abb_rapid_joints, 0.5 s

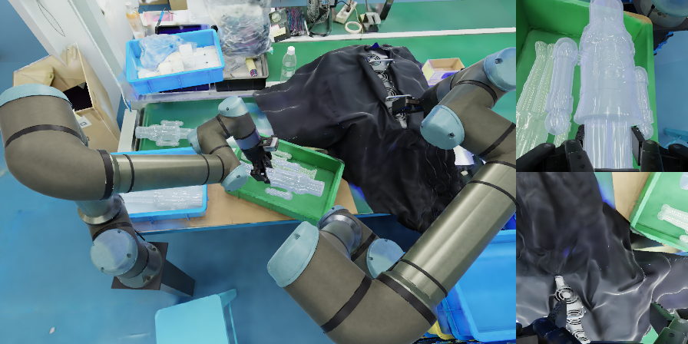R joints 46 -126 111 -94 -71 -40, 375 -440 406, 45 3 -89, 0 100 3, 88. L joints 32 -81 118 -142 -115 -138, 299 -54 136, -25 -40 -88, -96 25 15, 49. Camera -165 -13 1011, 48 0 -88, 3 -100 2
T_ROB_R: MoveAbsJ [45.7,-125.9,110.9,-94.5,-70.9,-39.6], vmax, fine, tool0;
T_ROB_R: g_MoveTo 87.6;
T_ROB_L: MoveAbsJ [31.8,-80.8,118.4,-141.5,-114.7,-138.2], vmax, fine, tool0;
T_ROB_L: g_MoveTo 48.8;

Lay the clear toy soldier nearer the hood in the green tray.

T_ROB_L: MoveAbsJ [31.5,-71.8,123.4,-155.4,-114.6,-138.6], vmax, fine, tool0;
T_ROB_L: g_MoveTo 8.6;
